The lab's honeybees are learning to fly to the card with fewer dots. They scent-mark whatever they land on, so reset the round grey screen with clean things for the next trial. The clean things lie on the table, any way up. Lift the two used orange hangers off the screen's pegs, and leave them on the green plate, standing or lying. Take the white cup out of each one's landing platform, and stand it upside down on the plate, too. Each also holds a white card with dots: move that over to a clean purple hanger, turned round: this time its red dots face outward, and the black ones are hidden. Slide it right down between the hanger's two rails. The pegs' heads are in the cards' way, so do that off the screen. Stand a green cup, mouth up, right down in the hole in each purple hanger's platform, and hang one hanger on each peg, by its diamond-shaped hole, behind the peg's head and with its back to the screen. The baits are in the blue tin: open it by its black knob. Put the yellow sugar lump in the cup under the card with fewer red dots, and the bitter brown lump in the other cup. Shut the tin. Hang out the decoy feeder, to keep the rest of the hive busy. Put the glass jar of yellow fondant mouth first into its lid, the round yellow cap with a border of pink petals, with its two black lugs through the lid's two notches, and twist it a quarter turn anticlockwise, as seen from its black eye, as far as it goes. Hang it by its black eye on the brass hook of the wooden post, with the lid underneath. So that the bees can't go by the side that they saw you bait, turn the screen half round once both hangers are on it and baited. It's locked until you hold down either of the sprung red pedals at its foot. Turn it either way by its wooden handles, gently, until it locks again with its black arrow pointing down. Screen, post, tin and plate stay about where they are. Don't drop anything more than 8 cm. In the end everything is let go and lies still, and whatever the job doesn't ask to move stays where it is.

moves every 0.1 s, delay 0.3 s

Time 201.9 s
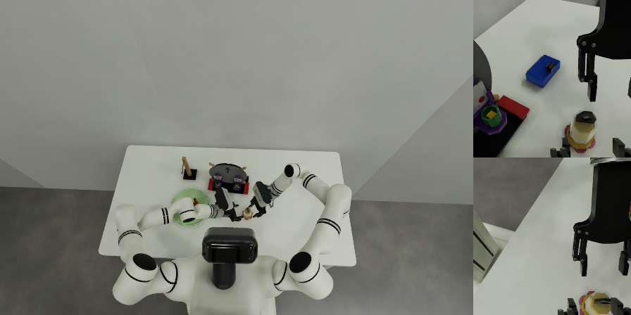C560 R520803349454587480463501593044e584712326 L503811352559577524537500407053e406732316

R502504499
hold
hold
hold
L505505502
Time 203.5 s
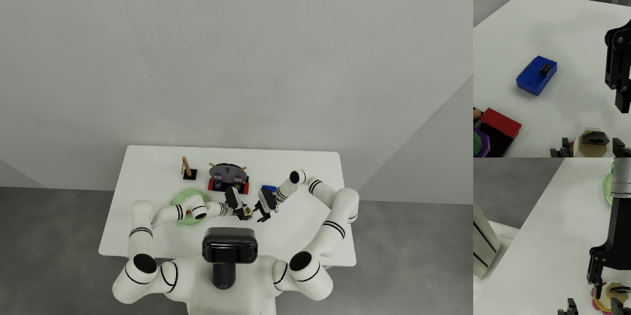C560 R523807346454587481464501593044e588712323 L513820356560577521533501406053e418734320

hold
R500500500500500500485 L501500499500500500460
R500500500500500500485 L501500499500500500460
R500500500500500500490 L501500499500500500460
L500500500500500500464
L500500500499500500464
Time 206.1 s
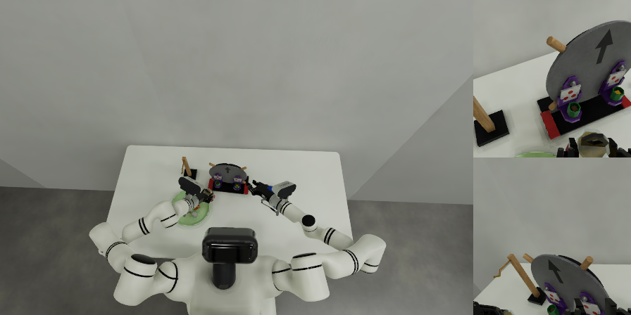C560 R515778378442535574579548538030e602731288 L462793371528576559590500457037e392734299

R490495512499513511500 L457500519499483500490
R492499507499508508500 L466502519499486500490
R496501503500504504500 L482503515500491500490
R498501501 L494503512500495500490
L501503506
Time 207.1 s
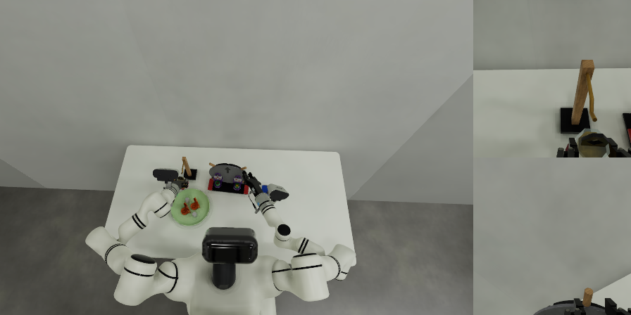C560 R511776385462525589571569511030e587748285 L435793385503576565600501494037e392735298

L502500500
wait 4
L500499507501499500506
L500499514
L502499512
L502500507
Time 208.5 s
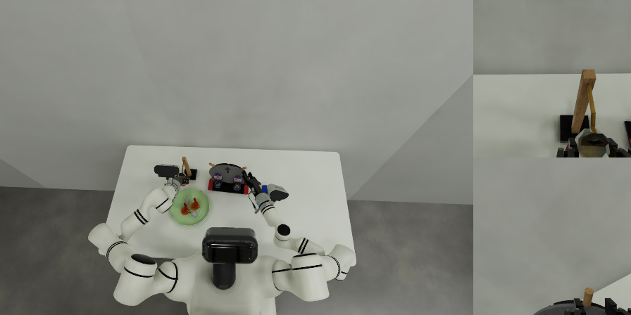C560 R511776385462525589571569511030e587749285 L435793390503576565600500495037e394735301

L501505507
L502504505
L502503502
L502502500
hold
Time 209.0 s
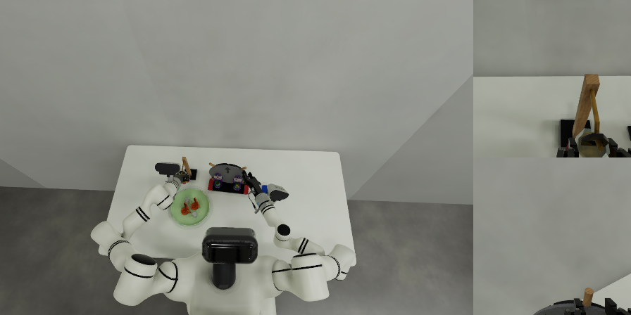C560 R511776385462525589571569511030e587749285 L435795393503576565600500495037e395735303

hold
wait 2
L500500500500500500514
R501500500 L500500500500500500510
L500499499500500500507
L500497497
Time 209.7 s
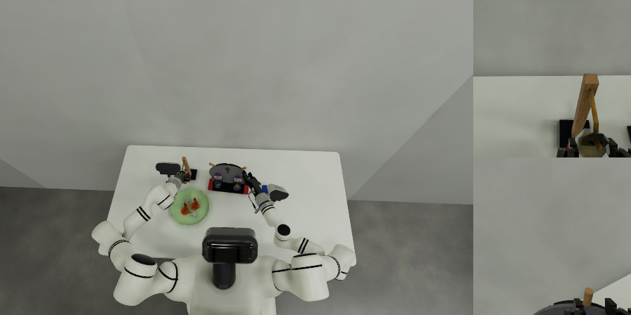C560 R511776385462525589571569511030e587749285 L436796393503576565600500495040e395735303

L499484486
L497473475
L504482470501502500500
L513496468501504500500
L527519478501505500500
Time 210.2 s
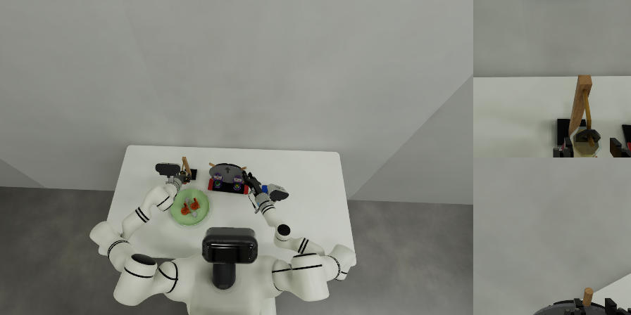C560 R511776385462525589571569511030e587749285 L437789388504575566600500494047e395735301

L538532492501506500500
L542541501501507499500
L540541508502507499500
L536543513502507499500
L535543516502508499500
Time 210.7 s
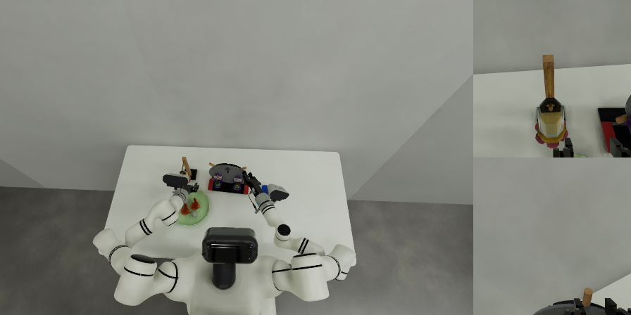C560 R511776386462525589571569511030e587748285 L450798381510573567599501484047e398741297

L525537517501507499500
L519530516501505499500
L509520513501503500500
L506514509
L502506505
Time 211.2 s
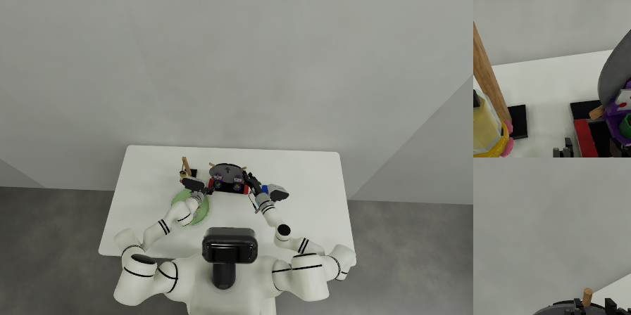C560 R511776385462525589571569511030e587748285 L464818389519571568596500473047e409747299

L502501502
hold
hold
hold
hold
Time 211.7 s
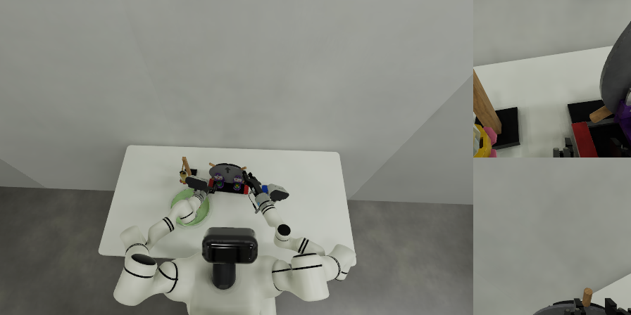C560 R511776385462525589571569511030e587748286 L466821391520571568596500472047e412748301

R497502506499500500495 L500503499500501500460
R494503512499500500495 L500505499500501500460
R493504515 L499507498500500500464
R491504514 L499507498500500500484
R491504514 L499507498
R491504514 L499507499
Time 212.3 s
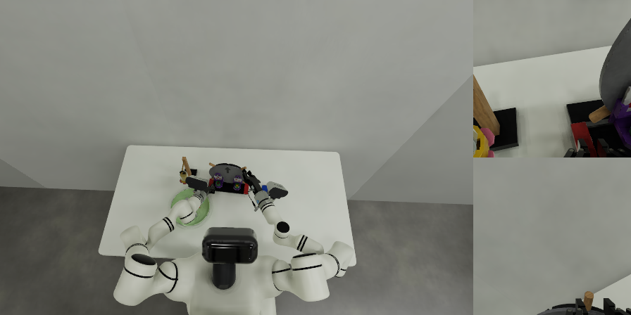C560 R510777389462526589572569510025e586749289 L466822391520570568596501471002e413748301

R494503508 L499508499
R496501502 L500507499
R498501500 L499507499
R498501500 L499507498e499498502
L498506498e498498503
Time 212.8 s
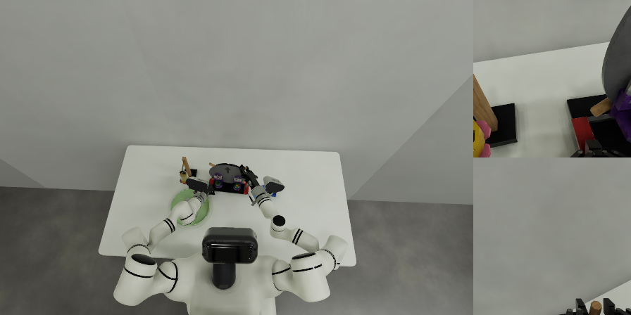C560 R508778394462526589571569511025e583749293 L466825391520570568596501471000e414749300

L498503499
L497501500
L497501500
L497501499
L498502499
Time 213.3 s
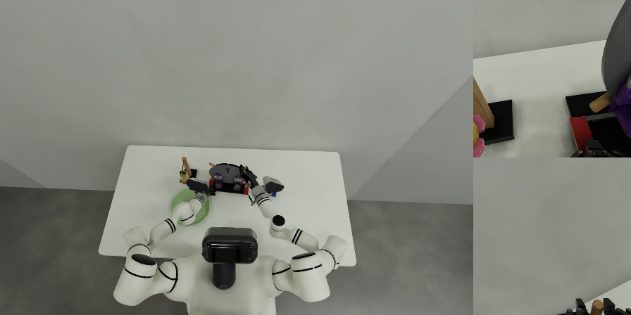C560 R507778394462526589571569510025e583749293 L466827391521570568596500471000e414749301

L498502499
L498502499
hold
hold
R500500500500500500488
R500500500500500500488
R500500500500500500493
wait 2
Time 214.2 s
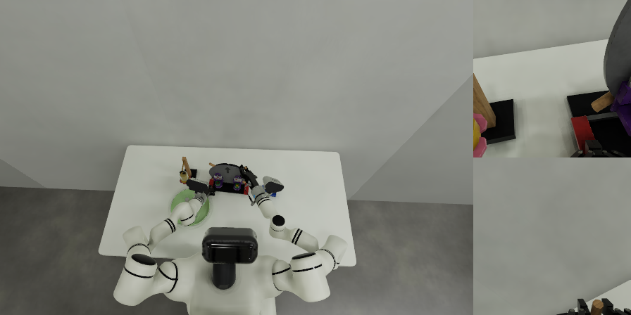C560 R507779394462526589571569510015e583749294 L466827391521570568596500471000e414749301

hold
R498498500501499497500
R496496500502498494500
R493491501505497490500
R491490502507496487500
R488489502507495485500
R487489502507495485500
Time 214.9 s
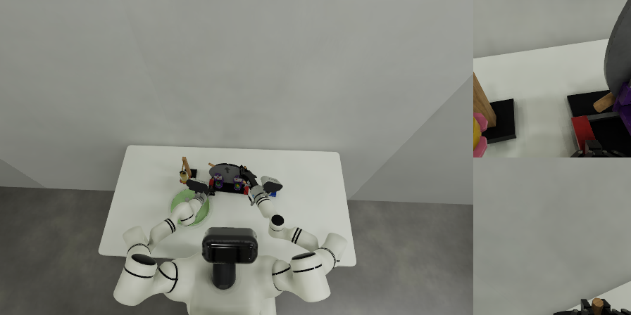C560 R506778394462527589577562514014e583748297 L466827391520570568596500471000e414749301

R485488502508495485500 L500496500
R484489502508495484500 L500493500
R482490502508495484500 L500491501e492493505
R481491501508495485500 L500490501e492493506
R480494501507495486500 L496487499
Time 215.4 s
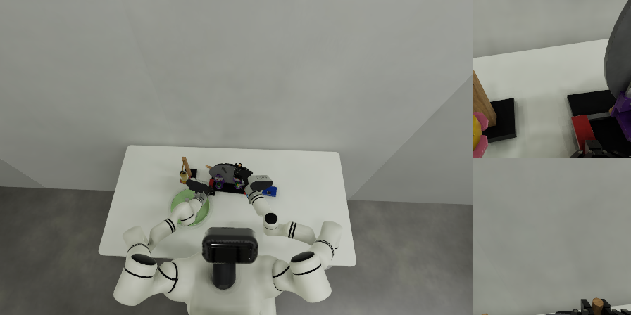C560 R500774395463527589590534527014e580744306 L466826391520571568596500472000e413748301

R480495501506495486500 L492487493
R480496501506495486500 L487489490
R480497501507495487500 L487489490
R480499501507495487500 L487489490
R480500501506495486500e482491516 L487489490
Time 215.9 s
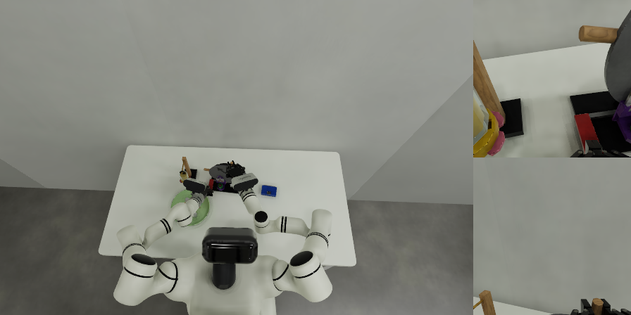C560 R491771397463527589593504537014e573741316 L462822387520571568596500472000e407746300

R480501501506495487500e481491515 L487489490
R480501501506495487500 L488489490
R480503500506495487500 L493492494
R480504500506495488500 L498495499
R481506500506495488500 L502497502
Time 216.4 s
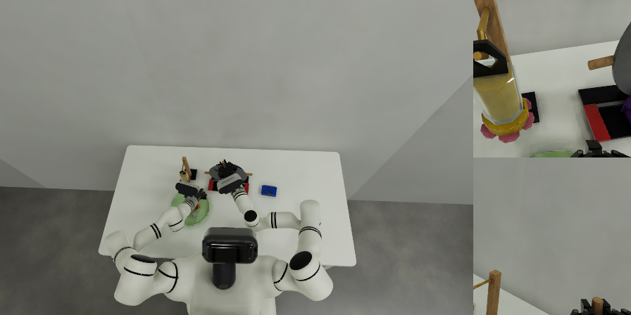C560 R482772398463527589587477544014e564737322 L455818382520571568596500472000e400744295

R482507499506495487500 L502497502
R483508499506496488500 L502497502
R483509499505496488500 L503497502
R486508499504496490500 L502498502
R488506498503497493500e491505497 L501498501
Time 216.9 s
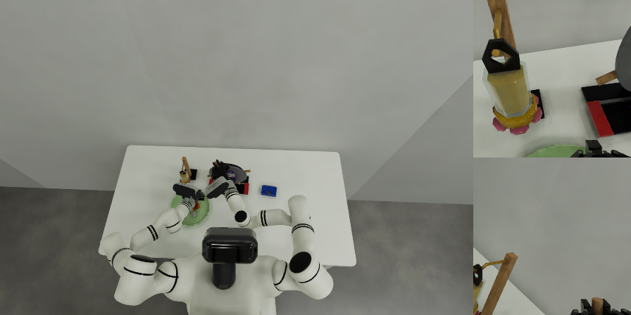C560 R475776399463526589575452546014e555736325 L454817381520571568596500472000e399743294

R492505498502498495500e495506495
R493504498501498498500
R496502499
R498500499
hold
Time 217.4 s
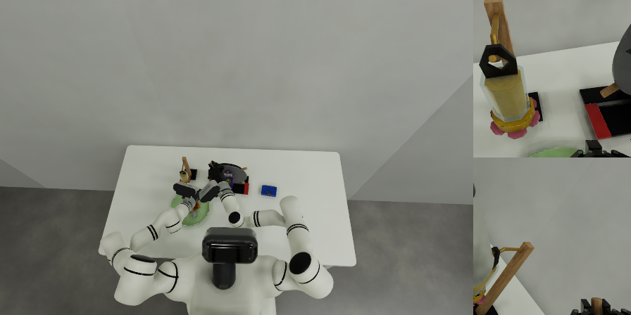C560 R470779399462527589566440546014e550737325 L455817381520570568596500471000e398743294

hold
hold
hold
hold
hold
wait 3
